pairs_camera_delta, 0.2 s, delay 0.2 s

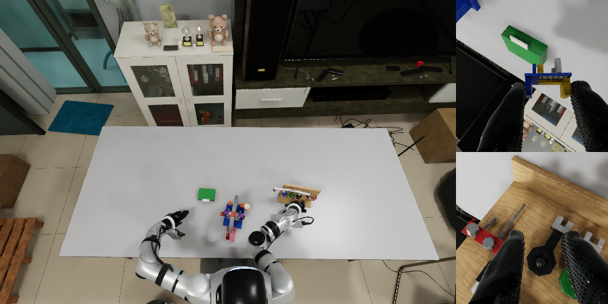R 349 248 1124, 51 -16 84, -84 11 53, 29. L -209 286 1082, 50 -23 84, -82 19 54, 33. Camera 1169, 0 -49 -87

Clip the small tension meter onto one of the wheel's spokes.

R: grip=+1 | L: position x=+44 y=+13 z=-23 rotation rx=+1.7 ry=+18.9 rz=-3.0 grip=-33
